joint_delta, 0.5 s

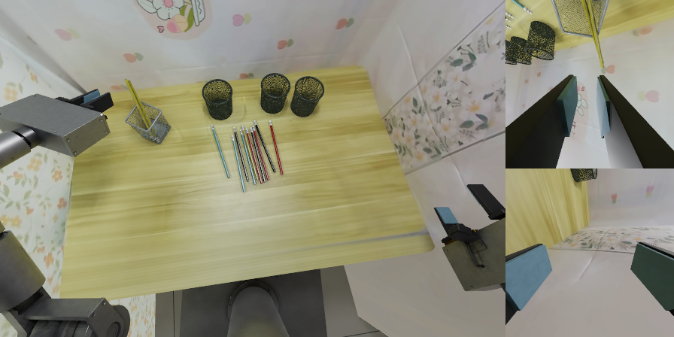R joints 64 -105 -50 -118 68 45 -158, 311 -413 199, 94 -1 -35, 35 -2 94, 82. L joints -104 -108 83 -116 -11 75 -152, 546 338 216, 81 -33 -49, 34 94 -7, 19. Camera 251 28 640, 30 -4 -95, -2 -100 3

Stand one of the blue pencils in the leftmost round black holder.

R494499496504509494490500 L486498502530480500492499
